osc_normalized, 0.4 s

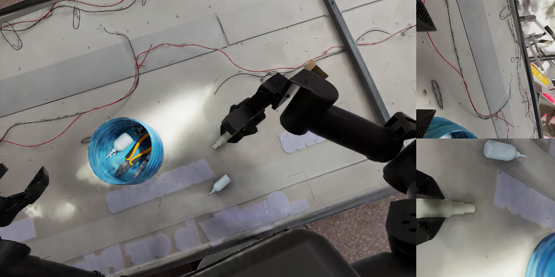R 298 -109 19, -18 43 -88, 92 38 0, 26. L 371 442 156, 74 -30 -60, -37 -93 1, 103. Camera 206 -7 755, 14 -5 -99, -30 -95 0

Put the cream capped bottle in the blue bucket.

[0.001, 0.006, 0.058, 0.001, 0.000, 0.004, 0.71, 0.000, 0.000, 0.000, 0.000, 0.000, 0.000, -1.00]
